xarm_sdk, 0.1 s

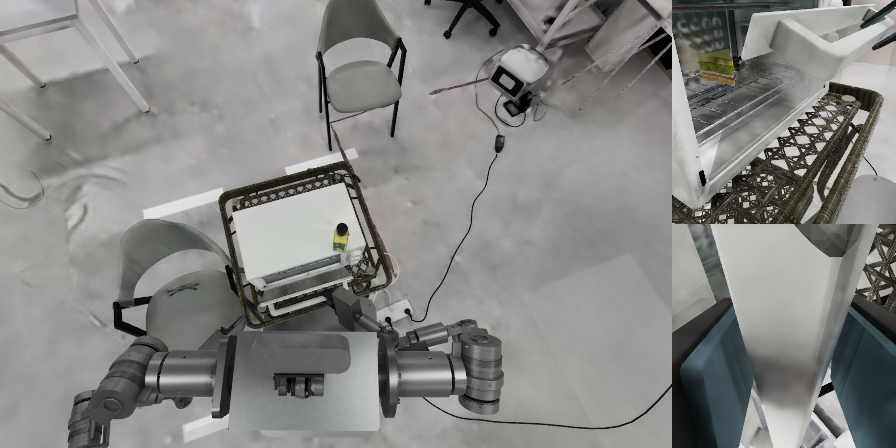R 220 -35 223, 50 69 -52, -57 -19 -80, 27. L 108 231 224, 76 -64 -6, -65 -76 -2, 82. Camera 59 -47 1412, 34 -1 -94, 0 -100 2
right.set_servo_cartesian([220.3, -34.7, 223.3, -123.0, 17.2, -47.1])
right.set_gripper_position(275)
left.set_servo_cartesian([107.9, 230.9, 224.3, -165.5, -86.5, -54.8])
left.set_gripper_position(850)

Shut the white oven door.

right.set_servo_cartesian([231.2, -30.6, 230.9, -123.4, 17.5, -47.2])
left.set_servo_cartesian([108.0, 230.9, 224.3, -165.6, -86.5, -54.7])
